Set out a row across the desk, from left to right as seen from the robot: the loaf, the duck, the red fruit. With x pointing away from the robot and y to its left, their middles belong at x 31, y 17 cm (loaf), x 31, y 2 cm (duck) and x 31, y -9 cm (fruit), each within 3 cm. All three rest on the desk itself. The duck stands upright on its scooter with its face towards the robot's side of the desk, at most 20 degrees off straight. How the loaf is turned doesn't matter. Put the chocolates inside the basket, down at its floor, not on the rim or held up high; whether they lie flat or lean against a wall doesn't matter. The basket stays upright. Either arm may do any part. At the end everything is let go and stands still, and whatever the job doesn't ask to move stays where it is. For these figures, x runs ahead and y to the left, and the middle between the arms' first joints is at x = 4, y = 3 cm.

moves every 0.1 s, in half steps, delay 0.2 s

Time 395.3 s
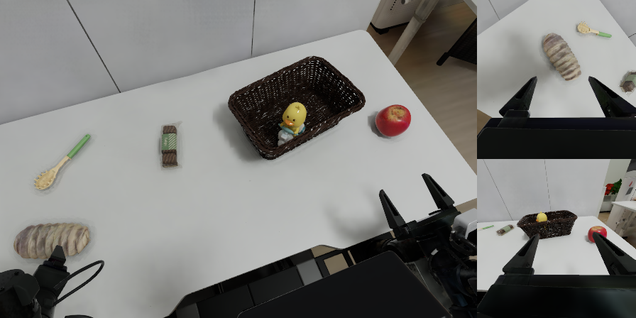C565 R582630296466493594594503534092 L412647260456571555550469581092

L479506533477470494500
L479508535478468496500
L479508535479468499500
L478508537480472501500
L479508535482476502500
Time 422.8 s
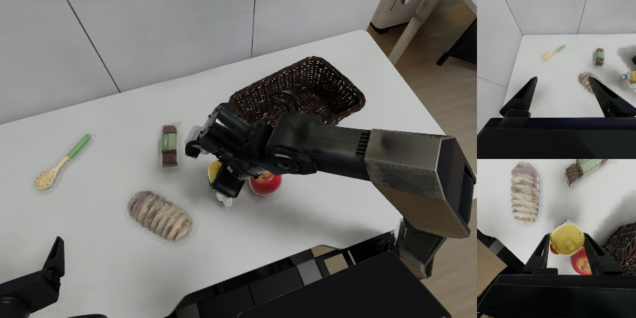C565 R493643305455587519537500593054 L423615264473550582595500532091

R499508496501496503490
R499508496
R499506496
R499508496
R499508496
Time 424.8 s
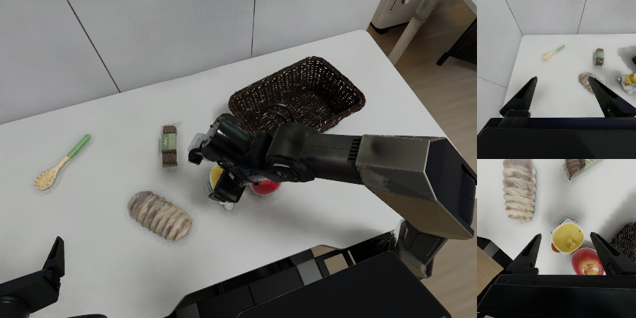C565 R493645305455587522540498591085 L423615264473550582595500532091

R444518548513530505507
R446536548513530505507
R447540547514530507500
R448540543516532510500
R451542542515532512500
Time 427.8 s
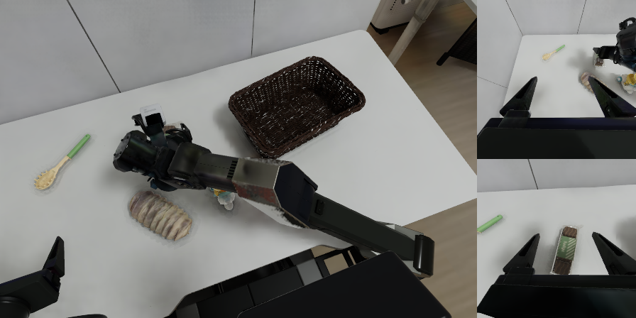C565 R458653338472552581594499533091 L423615264473550582595500532091

hold
R508518479500508500475
R515534459499514502475
R511548453495508496486
R504546461493500495500
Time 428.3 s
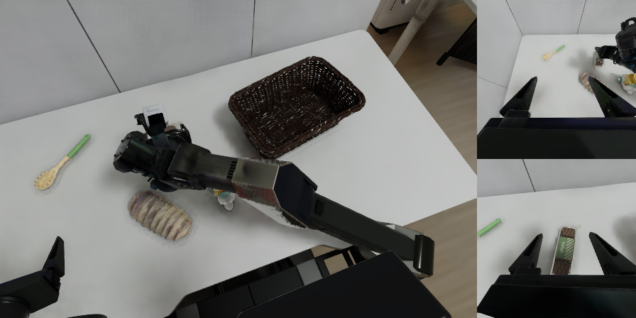C565 R460655338476551582596501528074 L423615264473550582595500532091

R500536483492500497500
R503532492491500497500
R497516497494500500460
R498508499498500499460
R497502501500500500460
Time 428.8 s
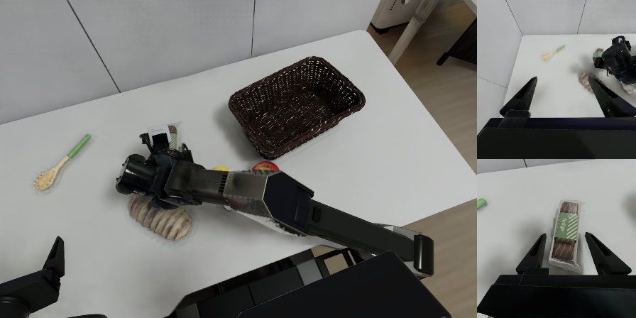C565 R461664332479556580597499526060 L423615264473550582595500532091

R500500500500500500466
R500502500500500500472
R500500500500498500472
R500500500500500500472
R501480498502500501490
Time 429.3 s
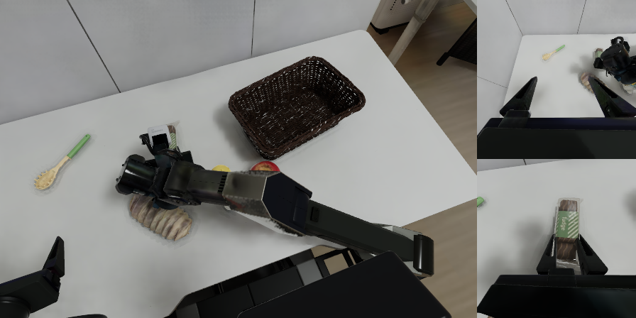C565 R461665332479556580597500526029 L423615264473550582595500532091

R500464500506500502490
R497436501513500505490
R496414499519498507490
R495432496514498509490
R496460494505498508490
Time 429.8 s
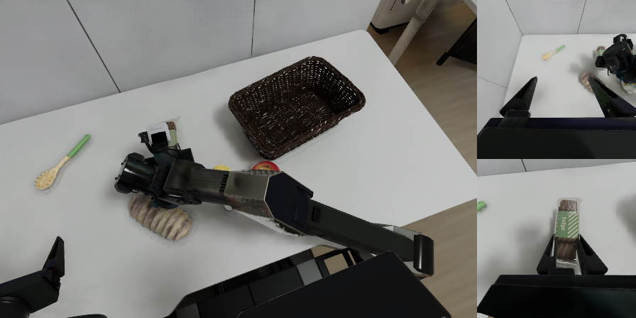C565 R461660333480553583597497525029 L423615264473550582595500532091

R498486495
R498494495
R497496497
R497496497
R497498497
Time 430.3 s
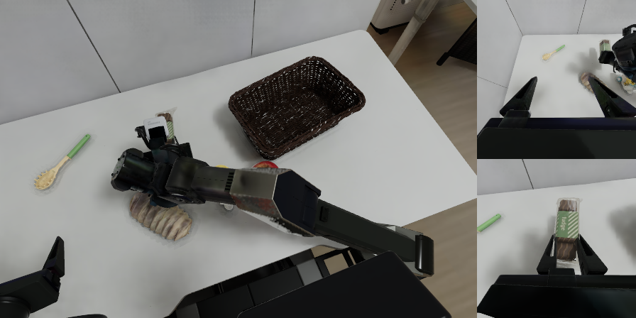C565 R461653333478549584597499526029 L423615264473550582595500532091

hold
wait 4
R500466500506500502490
R500436500512500502490
R521420508505488504490
R542420513497478503490
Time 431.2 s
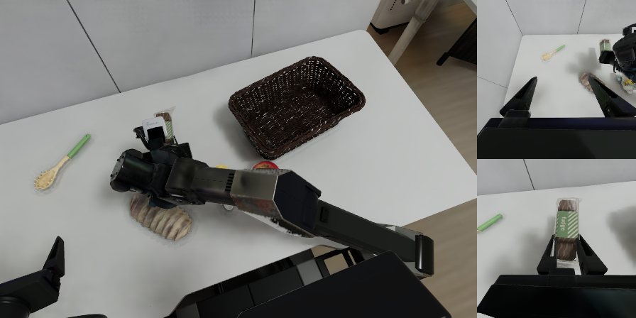C565 R461651332478547586596498526029 L423615264473550582595500532091

R574428525494476500490
R579432533493476502490
R582446532491472501490
R582456532492470499490
R582460532494470500490
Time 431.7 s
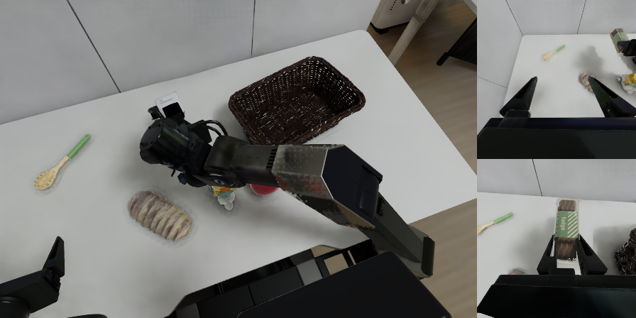C565 R470639335459551576587498549028 L423615264473550582595500532091

R578464531496470501490
R576468530496468499490
R578472533496468499490
R575474534496468499490
R575474534496468499490
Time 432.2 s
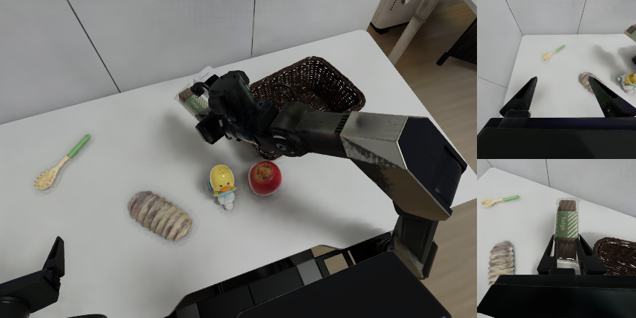C565 R486633339439557555566499575028 L423615264473550582595500532091

R573478533497468497490
R572480535498470495490
R572482537497470497490
R571484539497468497490
R573492539497470497490
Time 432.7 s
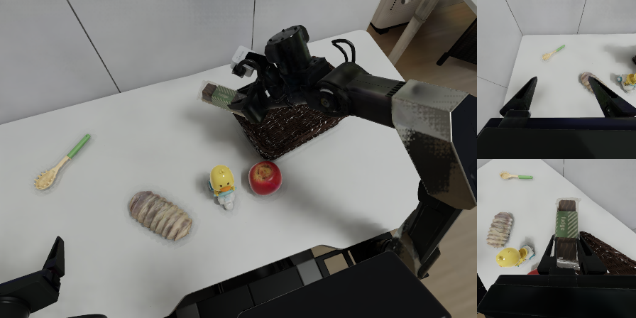C565 R502629343426561529536499593028 L423615264473550582595500532091

R570500541497470497490
R573508539496470499490
R574512542496470501490
R549516535494486500490
R541524534494492500490
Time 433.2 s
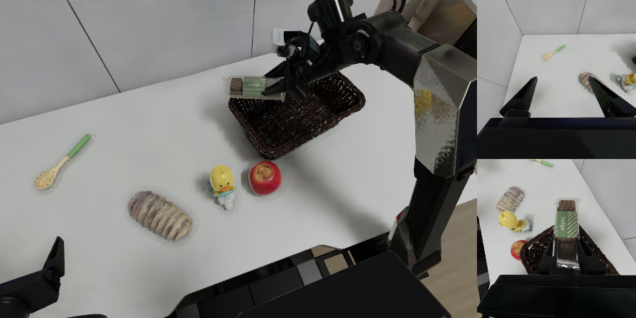C565 R518625348422562503501497600028 L423615264473550582595500532091

R539526521496484501490
R542524524496486501490
R528524523494494500490
R517528517494496500490
R513528511496494499490
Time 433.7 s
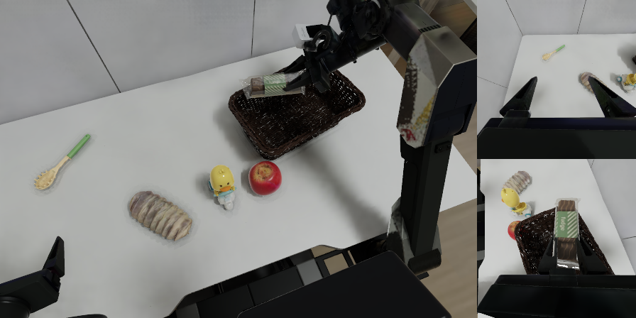C565 R528628353422562492487498599028 L423615264473550582595500532091

R514526509496494499490
R512524509
R512522509496498499490
R511518504496496499490
R511520506496496501490
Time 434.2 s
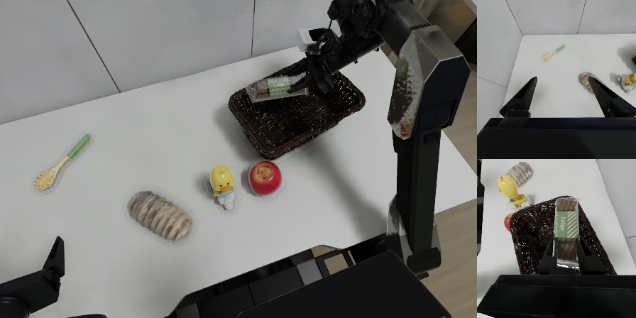C565 R531632354423562487482498598027 L423615264473550582595500532091

R510520508496496501490
R508516507
R504510506
R503506503
R502504501
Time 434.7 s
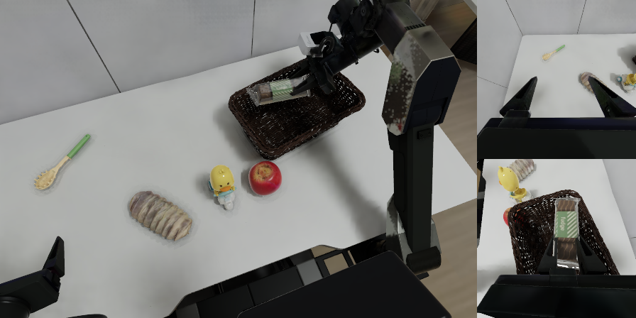C565 R532635355424562483478499598027 L423615264473550582595500532091

R502504501
hold
hold
hold
hold
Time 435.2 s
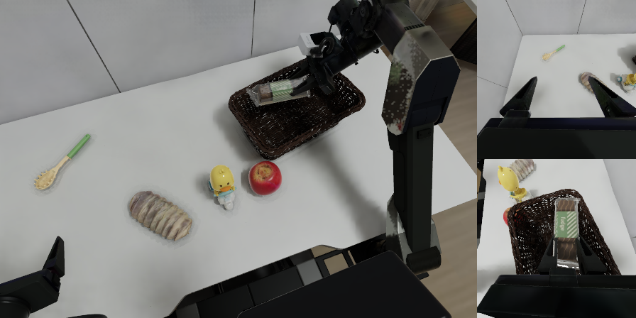C565 R532635355424562483478500598027 L423615264473550582595500532091

hold
R498530499501500496490
R496560499503498491490
R497554490499496491490
R495544490500496494490
R496542494502496494490
R498536493500496494490
R498528495
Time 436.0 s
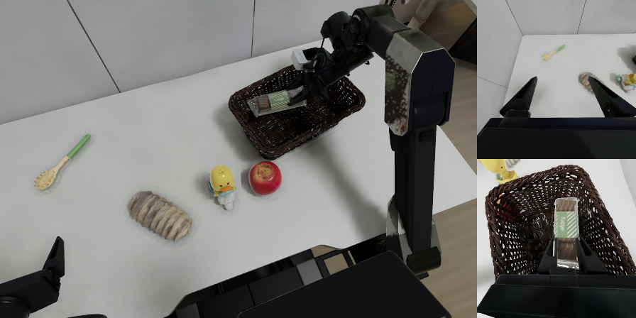C565 R533648355427566483478500597027 L423615264473550582595500532091

R497528497
R497526497
R497522497
R497516497
R497514497
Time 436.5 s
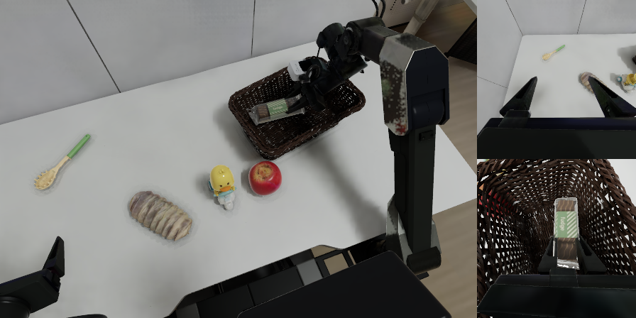C565 R533654355428567482477500597027 L423615264473550582595500532091

R497514497
R497516497
R497514497
R498508499501498498526
R498502499501498498526
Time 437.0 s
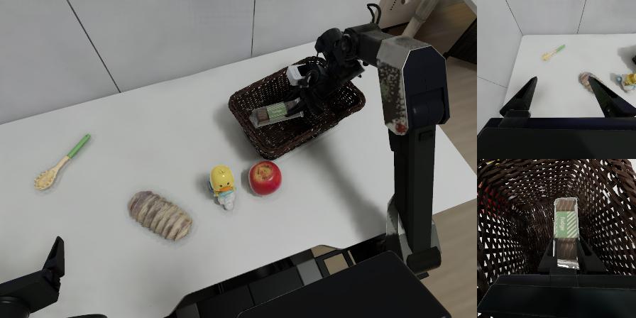C565 R533658355428567483477500597027 L423615264473550582595500532091

R496502499501498498521
R496502499
hold
hold
hold
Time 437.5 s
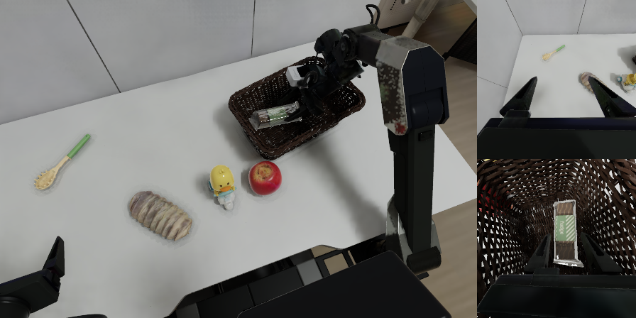C565 R532658355429568482476500597052 L423615264473550582595500532091

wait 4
R500464500499512502500
R500428500499522502500
R503406497504530506500
R507402494510536508500
R512414483508538507500
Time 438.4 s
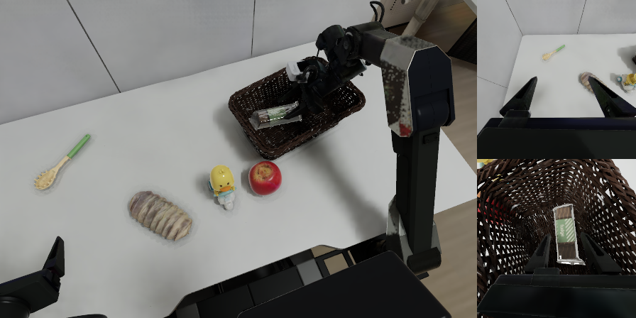C565 R532653355427568487487504599052 L423615264473550582595500532091

R515418478508536507500
R517422472508536507500
R515426469508538507500
R517430464509538505540
R519432460509536505540
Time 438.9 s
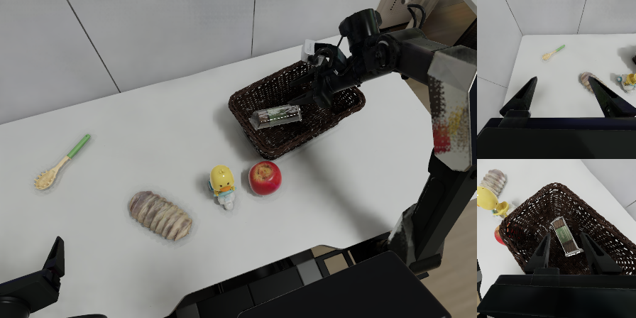C565 R535636353425564515522503598052 L423615264473550582595500532091

R522434457508536507525
R525436456508536507506
R527436450509536505500
R525434449511534506500
R527428444511532506500
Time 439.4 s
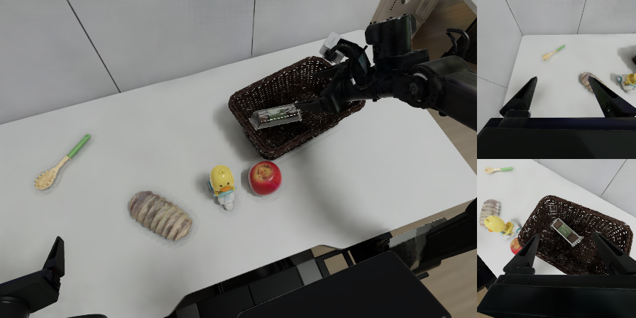C565 R540624345434562542554502584091 L423615264473550582595500532091

R531426439511528506500
R518446457509514505500
R504470478508502503500
R500492494
hold
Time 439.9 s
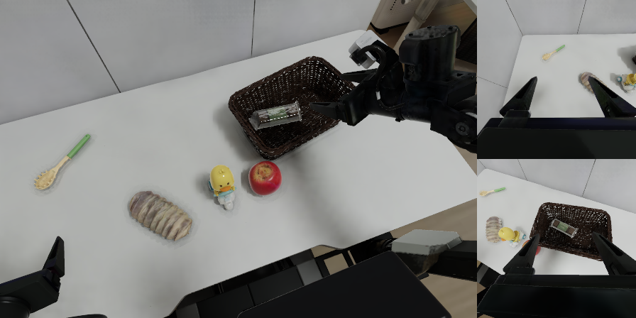C565 R546611335443557559572500570091 L423615264473550582595500532091

hold
hold
hold
hold
hold
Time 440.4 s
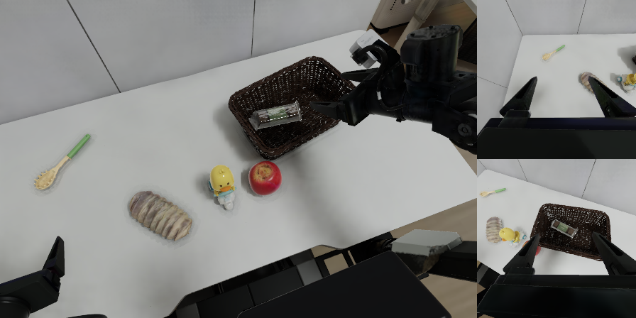C565 R546611335443557559572499570091 L423615264473550582595500532091

hold
hold
hold
hold
hold
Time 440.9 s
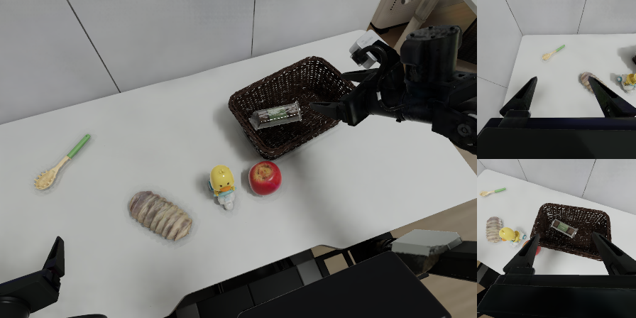C565 R546611335443557559572499570091 L423615264473550582595500532091

hold
hold
hold
hold
hold
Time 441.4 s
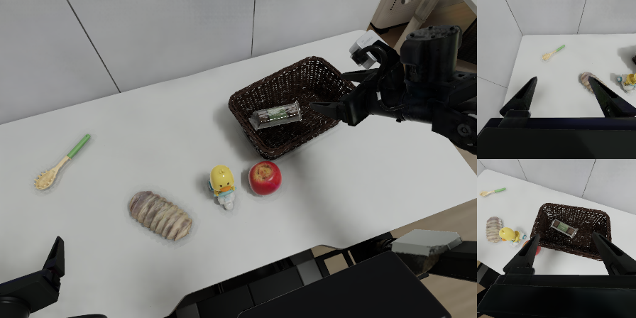C565 R546611335443557559572499570091 L423615264473550582595500532091

done
